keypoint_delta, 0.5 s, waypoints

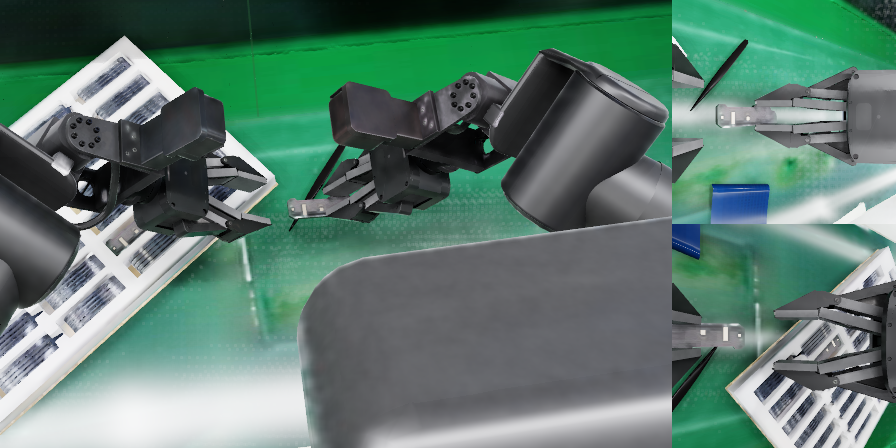R 7 793 326, -63 77 -8, -13 0 99, 18. L -85 780 317, 70 71 9, 12 0 -99, 39. Camera 881, 0 94 35, 100 0 0

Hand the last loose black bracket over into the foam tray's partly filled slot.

R482499497496499521501499484 L517503501499501495500501504
